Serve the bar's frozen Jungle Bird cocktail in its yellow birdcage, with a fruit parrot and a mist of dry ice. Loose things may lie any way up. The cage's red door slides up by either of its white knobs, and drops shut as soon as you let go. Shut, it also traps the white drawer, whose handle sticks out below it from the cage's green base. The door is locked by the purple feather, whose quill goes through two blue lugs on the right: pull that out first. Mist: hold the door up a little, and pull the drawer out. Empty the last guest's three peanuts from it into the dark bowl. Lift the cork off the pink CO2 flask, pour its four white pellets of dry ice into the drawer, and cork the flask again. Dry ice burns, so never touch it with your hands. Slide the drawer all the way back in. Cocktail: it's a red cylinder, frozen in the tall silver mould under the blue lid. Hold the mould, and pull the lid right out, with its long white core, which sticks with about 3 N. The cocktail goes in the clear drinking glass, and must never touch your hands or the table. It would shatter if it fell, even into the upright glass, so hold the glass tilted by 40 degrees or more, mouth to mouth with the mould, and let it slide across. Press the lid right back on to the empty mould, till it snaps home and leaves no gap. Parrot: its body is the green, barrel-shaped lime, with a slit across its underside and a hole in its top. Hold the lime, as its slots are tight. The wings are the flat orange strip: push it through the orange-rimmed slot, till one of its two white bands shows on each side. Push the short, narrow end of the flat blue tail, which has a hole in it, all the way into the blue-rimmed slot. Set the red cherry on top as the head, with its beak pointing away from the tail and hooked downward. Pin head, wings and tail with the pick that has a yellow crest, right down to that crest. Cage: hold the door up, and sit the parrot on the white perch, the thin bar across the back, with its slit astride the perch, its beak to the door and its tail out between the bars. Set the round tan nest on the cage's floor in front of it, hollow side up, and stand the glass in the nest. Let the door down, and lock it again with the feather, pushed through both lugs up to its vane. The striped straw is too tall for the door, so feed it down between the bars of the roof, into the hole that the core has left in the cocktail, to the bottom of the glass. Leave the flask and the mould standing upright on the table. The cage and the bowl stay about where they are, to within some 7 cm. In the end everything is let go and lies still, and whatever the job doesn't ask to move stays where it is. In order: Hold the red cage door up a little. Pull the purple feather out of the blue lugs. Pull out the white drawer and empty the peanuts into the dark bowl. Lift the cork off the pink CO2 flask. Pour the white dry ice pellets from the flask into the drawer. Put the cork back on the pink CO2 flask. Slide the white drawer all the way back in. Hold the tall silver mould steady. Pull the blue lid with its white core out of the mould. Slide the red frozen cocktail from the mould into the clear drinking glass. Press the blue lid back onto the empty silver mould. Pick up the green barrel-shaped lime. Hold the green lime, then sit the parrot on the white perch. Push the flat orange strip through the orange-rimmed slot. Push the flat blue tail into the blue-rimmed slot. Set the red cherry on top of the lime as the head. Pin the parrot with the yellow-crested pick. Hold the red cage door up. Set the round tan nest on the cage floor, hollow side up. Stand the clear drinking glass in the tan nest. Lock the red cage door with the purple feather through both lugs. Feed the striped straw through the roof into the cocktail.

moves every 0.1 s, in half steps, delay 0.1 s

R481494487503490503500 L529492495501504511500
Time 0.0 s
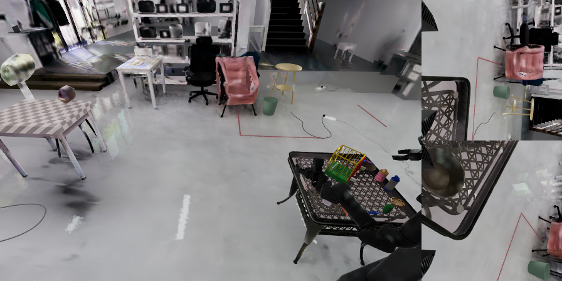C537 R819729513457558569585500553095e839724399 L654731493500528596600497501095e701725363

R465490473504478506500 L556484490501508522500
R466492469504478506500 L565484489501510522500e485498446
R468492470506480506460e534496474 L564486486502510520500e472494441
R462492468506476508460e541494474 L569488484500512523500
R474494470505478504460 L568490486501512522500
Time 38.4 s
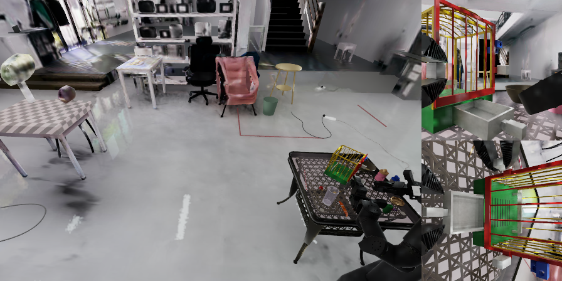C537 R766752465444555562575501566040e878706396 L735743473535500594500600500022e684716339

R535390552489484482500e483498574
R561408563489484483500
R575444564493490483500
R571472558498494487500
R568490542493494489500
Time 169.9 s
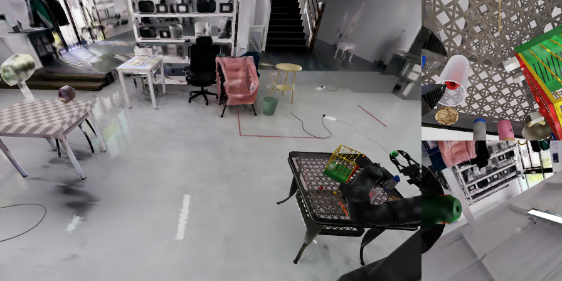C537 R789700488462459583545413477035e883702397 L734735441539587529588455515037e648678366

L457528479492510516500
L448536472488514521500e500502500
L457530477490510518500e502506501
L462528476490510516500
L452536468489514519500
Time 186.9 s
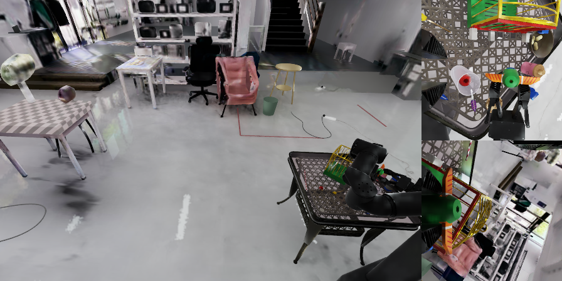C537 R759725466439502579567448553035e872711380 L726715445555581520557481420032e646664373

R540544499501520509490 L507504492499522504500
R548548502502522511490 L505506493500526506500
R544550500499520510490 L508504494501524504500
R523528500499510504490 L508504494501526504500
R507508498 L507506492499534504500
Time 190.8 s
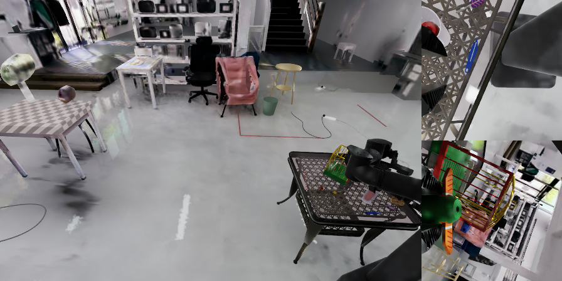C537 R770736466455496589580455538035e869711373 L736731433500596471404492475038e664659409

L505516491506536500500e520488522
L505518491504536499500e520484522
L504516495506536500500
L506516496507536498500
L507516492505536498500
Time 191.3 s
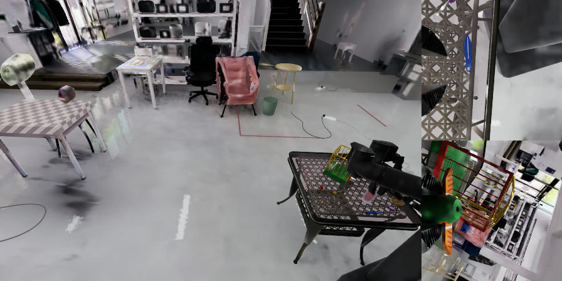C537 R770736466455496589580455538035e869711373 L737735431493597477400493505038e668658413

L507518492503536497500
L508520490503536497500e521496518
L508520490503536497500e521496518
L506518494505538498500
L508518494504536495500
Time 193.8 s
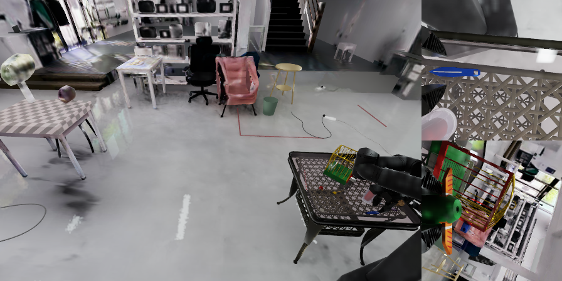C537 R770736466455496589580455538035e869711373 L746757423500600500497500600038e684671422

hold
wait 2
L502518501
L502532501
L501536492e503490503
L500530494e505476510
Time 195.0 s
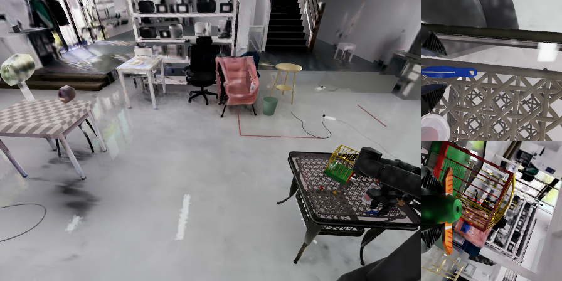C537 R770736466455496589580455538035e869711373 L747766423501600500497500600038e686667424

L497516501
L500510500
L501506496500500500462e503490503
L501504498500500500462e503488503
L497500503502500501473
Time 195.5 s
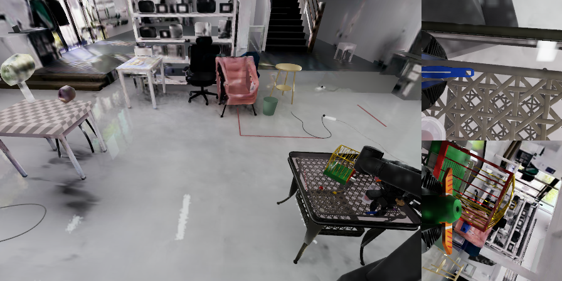C537 R770736466455496589580455538035e869711373 L747768423501600500497500600022e687665424

L496502505502498501485
L497502503500498500485
L497502503500500500485
hold
hold
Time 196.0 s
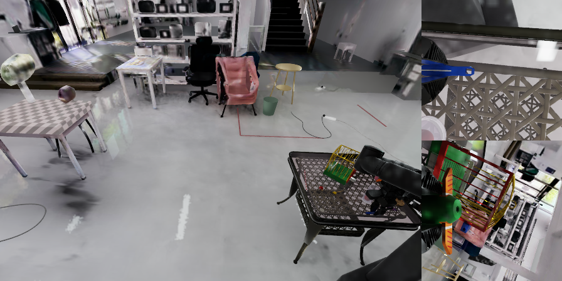C537 R770736466455496589580454538035e869711373 L747768423501600500497500600017e687664425

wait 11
L499482502
L499464502500498500490
L505452504501488496490
L508450507503480492490
L514448507504474489490e474462491
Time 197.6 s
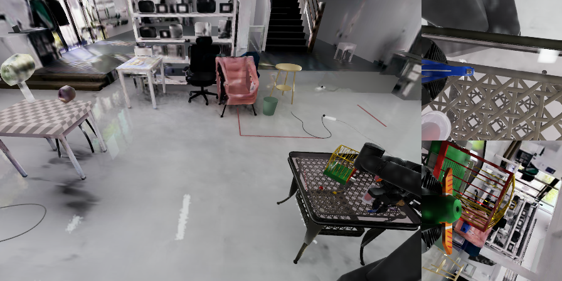C537 R770736466455496589580454538035e869711373 L747761423502600500491500600017e685661424

L518446508505468487490e470460488
L513448511504468489490
L516448510502466488490
L516450510503466486490
L514452513505466487490
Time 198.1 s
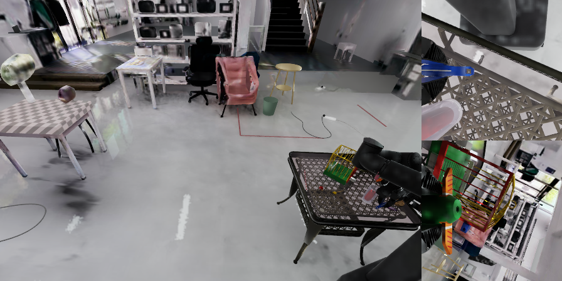C537 R770736466455496589580454538035e869711373 L751747424514599505459501591017e676653420

L512456515505468487490
L513458517503468486490
L513460517502466488490
L512460521502466488490
L511464523503466486490
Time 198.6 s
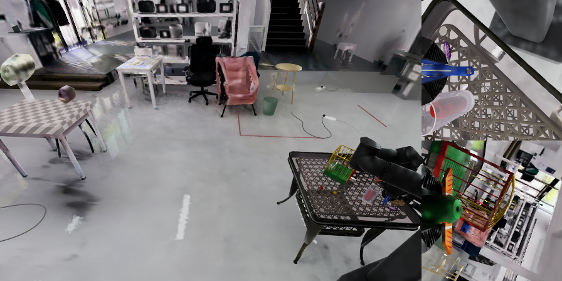C537 R770736466455496589580454538035e869711373 L754737428521597512435505576017e669651414

L510466527505466487490e471512473
L508470526503468486490
L510472525501468485490
L509474530502466488490
L508478532502466488490
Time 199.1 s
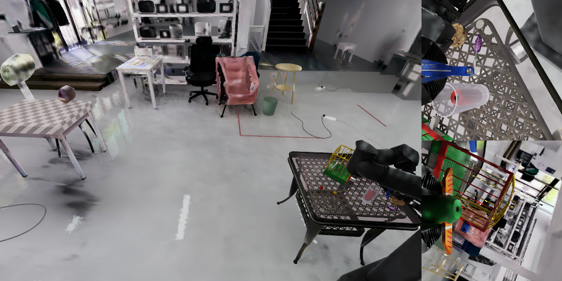C537 R770736466455496589580454538035e869711373 L757728437527593524414512550017e662653408

L507482534501466485490
L507482536501468485490
L504484537503468486490
L503486541503466486490
L504492544500466487490
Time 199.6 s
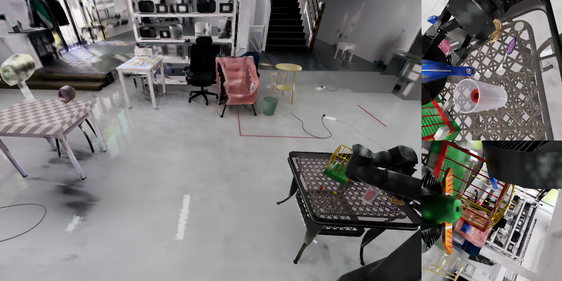C537 R770736466455496589580454538035e869711373 L758724447529589534406522525017e660656404

L503494546500466487490
L502496549500466487490e504536499
L501498553503466486490e506540500
L501500558501466485490
L501502558500468487490
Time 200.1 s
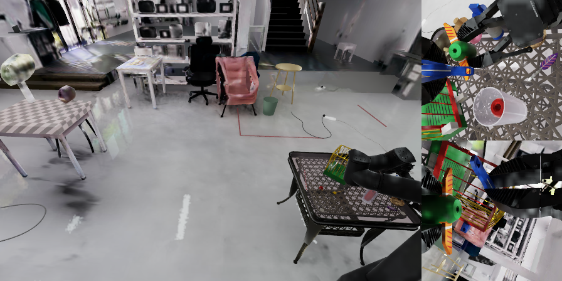C537 R770736466455496589580454538035e869711373 L758722460527585545406533495017e660663404

L500504555502470488490
L499506546501474490490
L500506538499478491490
L501502522499488496490
L500502517501492496490
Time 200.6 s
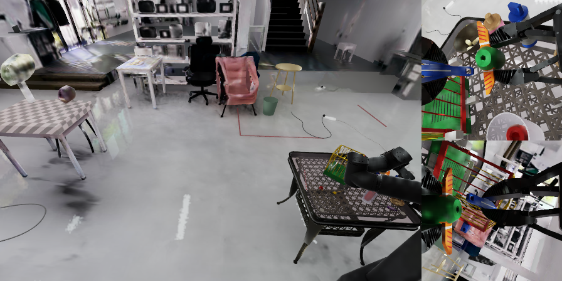C537 R770736466455496589580454538035e869711373 L757723473523582552413541473017e664668407

L500502519499490496490
L500504519499488496490
L500502517501490496490
L502502513499492496490
L499502515499492497490
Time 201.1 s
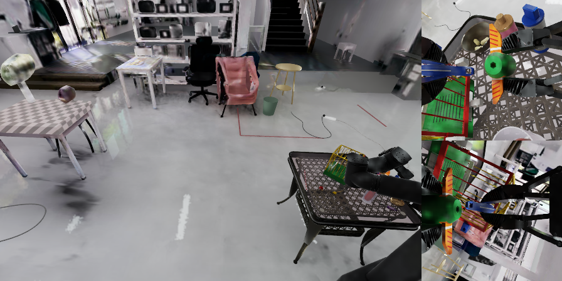C537 R770736466455496589580454538035e869711373 L757723477521581554416544467017e665670408

L499502515499492497490
L500502513501494496490e506516500
L500502506e503514497
hold
hold
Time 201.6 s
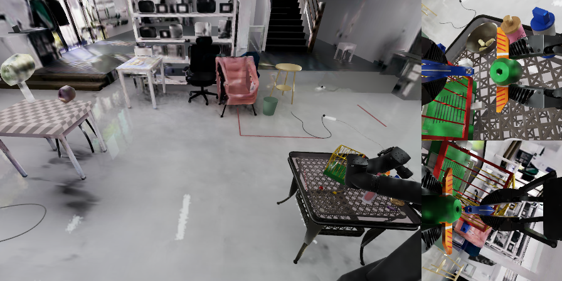C537 R770736466455496589580454538035e869711373 L757723479521581556419546464017e667672408

hold
L508518501
L516534501498498499490
L524542498
L522538497496500499490
L518528491
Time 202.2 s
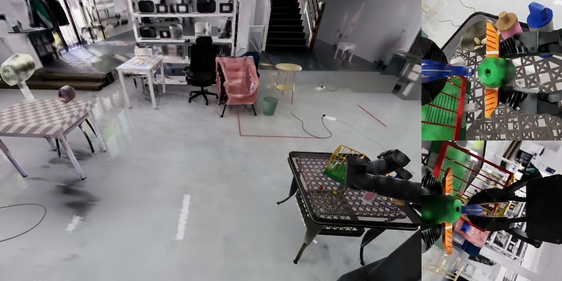C537 R770736466455496589580454538035e869711373 L760729480520581555420546462017e669675409

L515518488
L513508487
L512504485
L508500490
L505500491
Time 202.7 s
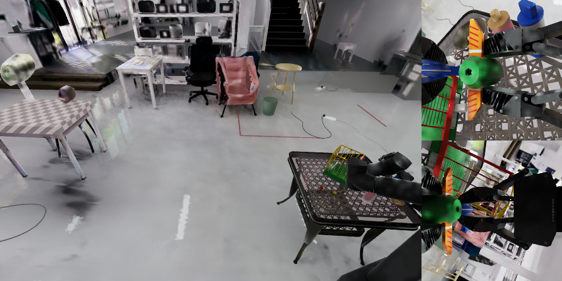C537 R770736466455496589580454538035e869711373 L762732478520581554420546462017e671677410

L502496494
L500496494
L501502496493504495490
L504506499486508493490
L504506506484510492490
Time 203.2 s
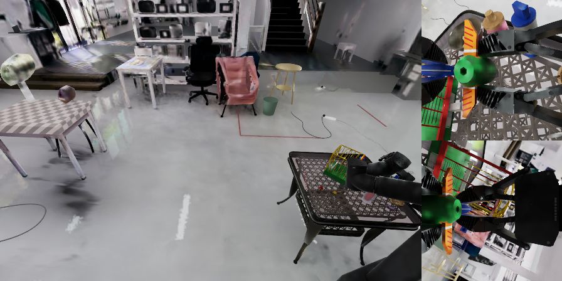C537 R770736466455496589580455538035e869711373 L763733476523583550420546461017e671677410

L504506506484510492490
L503506503486508493490
L503506503486508493490
L506506502484510492490
L505506504484510492490
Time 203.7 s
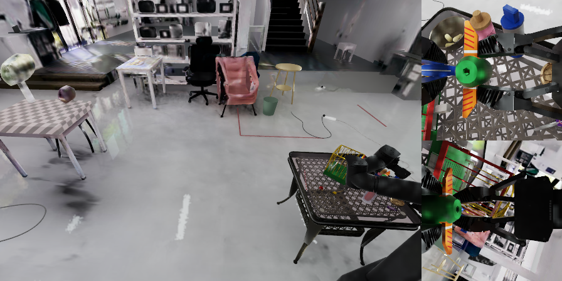C537 R770736466455496589580454538035e869711373 L765735476533588534420545461017e670675411

L501504504493504495490
L499500504
hold
hold
hold
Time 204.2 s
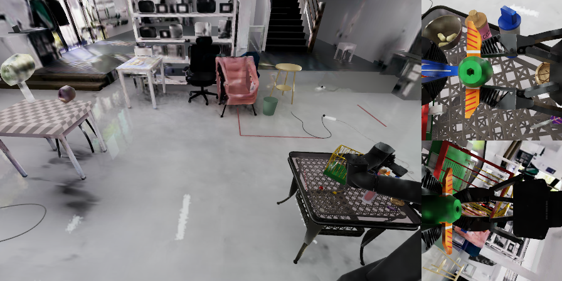C537 R770736466455496589580454538035e869711373 L765736476536589529420546462017e671674411

L505500493
L508502490
L507502486
L507502486
L508504484497500501490
L510504482
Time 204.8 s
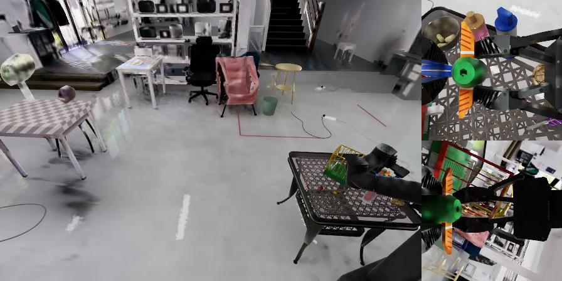C537 R770736466455496589580454538035e869711373 L766736474536588530420546461017e671675411

L508504488
L505502493
L504502495
L504502495
L504502495
L504502495
L504502495
L501502496
L501500496
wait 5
L501500498500502500519
L501500498500502500519
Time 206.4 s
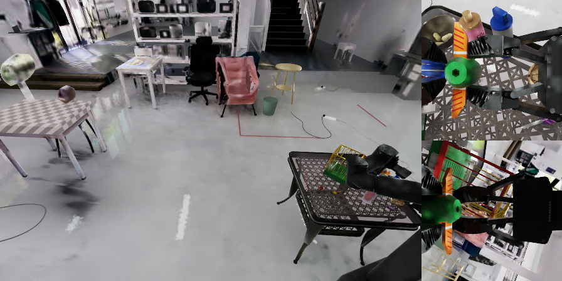C537 R770736466455496589580454538035e869711373 L767736473536589529420545461018e671675411

L501500498500500500515
L498500506500498500506
L497500508
L495500507
L495500507
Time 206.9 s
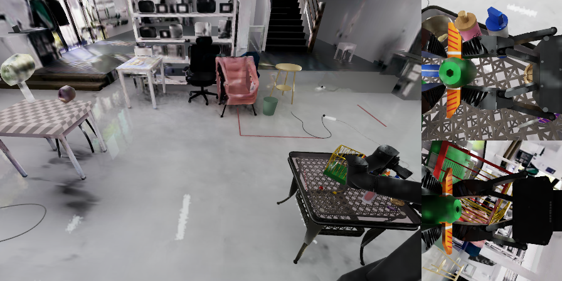C537 R770736466455496589580455538035e869711373 L768737472537589528420545461034e671675411

L495500507
L482468498
L468436489
L446454496503500503500
L432490502502502505500
L425510502498502506500
L427510502498504506500
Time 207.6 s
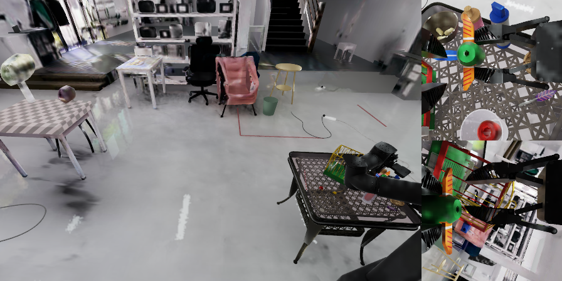C537 R770736466455496589580455538035e869711373 L756731467535590525417542463034e663671405

L422512505499502508500
L422512505499502508500
L425510504498502506500e477496469
L423510503498502506500e479498469
L423514503497502508500
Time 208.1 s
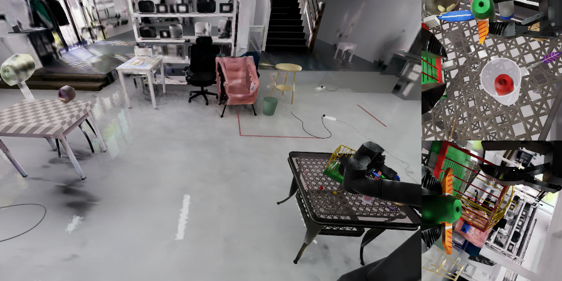C537 R770736466455496589580455538035e869711373 L738735465531593520413536466034e657668397

L423516503499502508512
L422514505499502508512
L424514505497504508508
L423514507497504509500
L421516509499504510500
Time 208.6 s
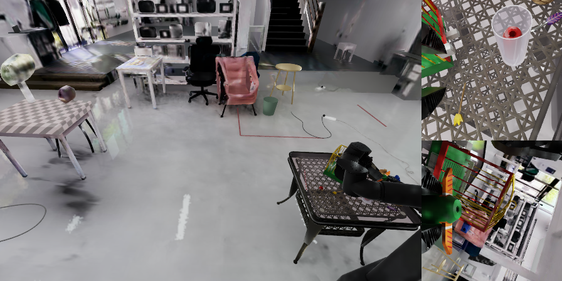C537 R770736466455496589580454538035e869711373 L722739463526595516409530470045e654667393

L423516507499504510500
L423520507496504511500
L423522509496506511500
L426520512496506511500e506506508
L431524516495506513500e512508519
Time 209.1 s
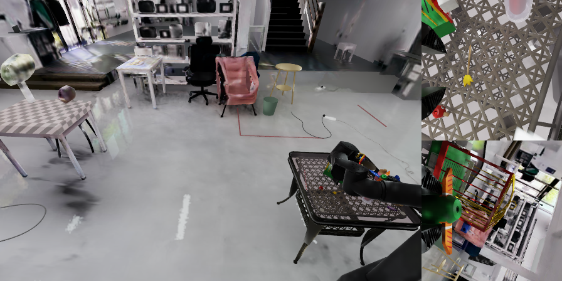C537 R770736466455496589580454538035e869711373 L702745463517598510405519477045e654665394

L439528517495506513500
L449524514496506511500
L461514514497504509500
L471512517497504509500
L477514517497506509500
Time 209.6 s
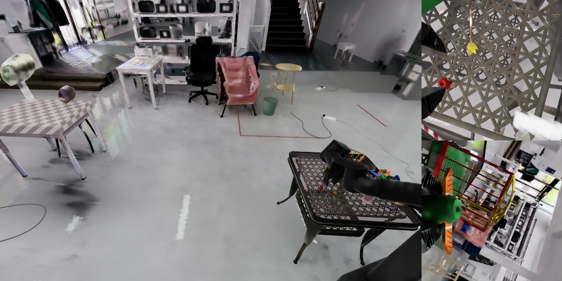C537 R770736466455496589580454538035e869711373 L692752465508600504402509482045e657666398

L480512516497504508500
L482508515498502506500
L482506515500502506500
L485506514500502506500
L487506513499502504500
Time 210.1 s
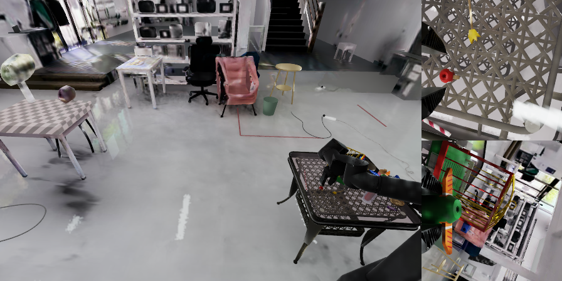C537 R770736466455496589580454538035e869711373 L689756467502600501401502487045e661667404

L485506512499502504500
L485504512
L490498509
L494496506
L494496506
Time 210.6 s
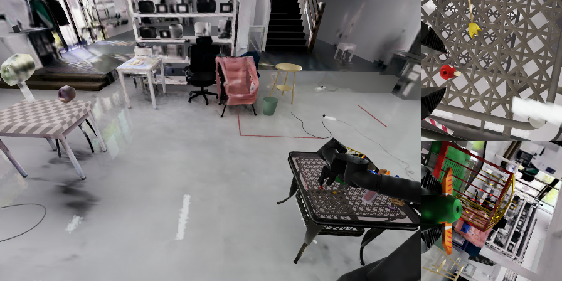C537 R770736466455496589580454538035e869711373 L687757468500600500401500489045e663667407

L494496506
L494496506
L494496506
L494496506
L496496505
L499498504
hold
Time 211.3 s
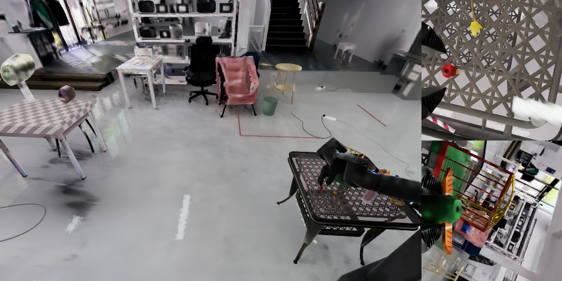C537 R770736466455496589580454538035e869711373 L687757469500600500401500488045e664667407

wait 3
L500516500499506502500
L500530500500508500500
L503534497500508500500
L499530496
L503524497
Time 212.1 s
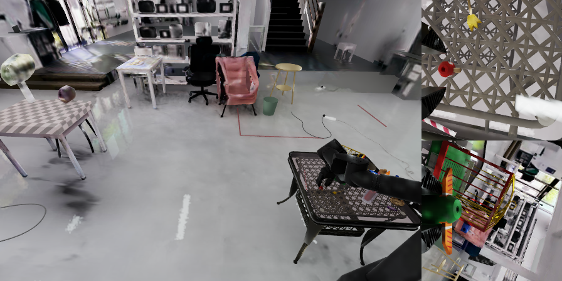C537 R770736466455496589580454538035e869711373 L686762469499600501400499494045e665668408

L501520498
L501516498498502499500
L501516498
L501516496
L499518496
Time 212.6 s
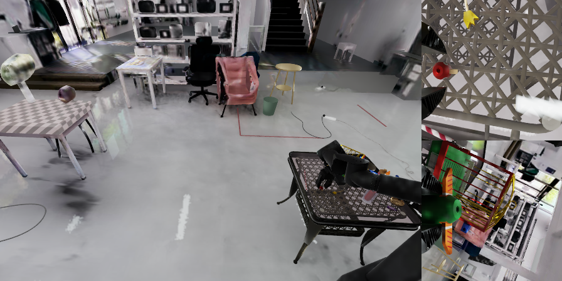C537 R770736466455496589580454538035e869711373 L686766470500600500400500495045e667670409

L501514496
L501508498500498500460
L501506498500498500460
L501504496500500500466
L499504496500500500477
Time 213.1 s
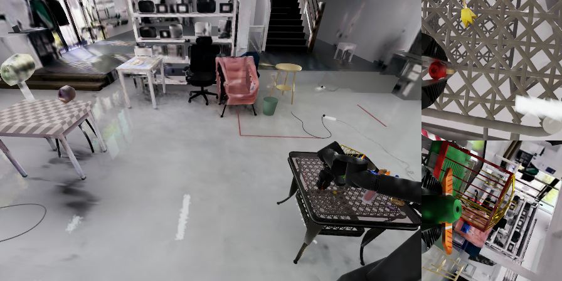C537 R770736466455496589580454538035e869711373 L687767470500600501400500495024e667671409

L499504497500500500477
L499504497500500500477
L499504496
L499504496
L499504497
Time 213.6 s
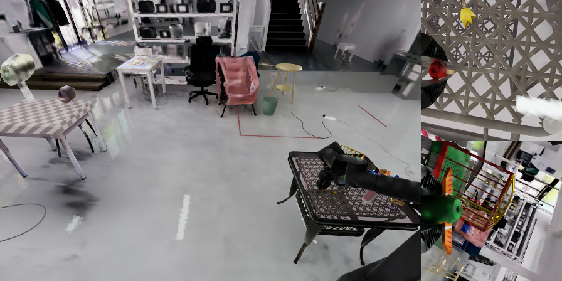C537 R770736466455496589580454538035e869711373 L687767470500600501400500495024e667671409

L499504497
L499504496
L499504496
L501504498
L501504498
L499504496
L499504496
L501504498
L501504498
L499504496
R487488494490494511490 L501484496
R477474488480488521490 L503464497
R477466486481486523490 L522450497500492500490
R479470486482486521490 L541446497500488500490
R484480490487492514490 L535464495500492500490
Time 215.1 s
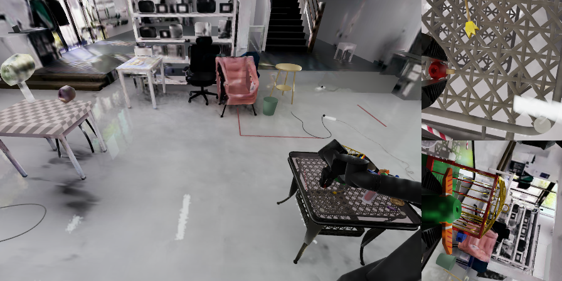C537 R765731464447502585582474552035e871710373 L691758469500600500401500489024e665669407

R486480491490494511490 L538466494502490501490
R484482490487490514490 L548462491500486500490
R484478490486490516490 L558458491500486500490
R492486493492494510490 L536472493502492501490
R490486492492494510490 L537472492500492500490
